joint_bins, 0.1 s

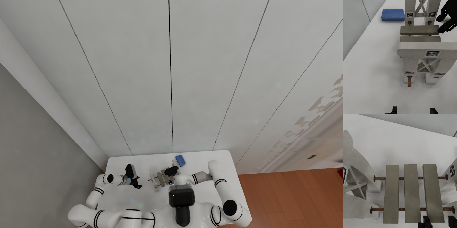R joints 72 111 -149 -97 38 84 86, 295 25 109, 36 13 -92, 33 -95 -1, 36. L joints -11 -59 113 93 -102 -59 65, 297 288 146, 20 -36 -91, -94 -33 -8, 61. Camera -101 45 1355, 66 -3 -75, -8 -100 -2

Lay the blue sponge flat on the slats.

123 122 125 114 124 132 134 146 128 128 128 128 128 128 128 253
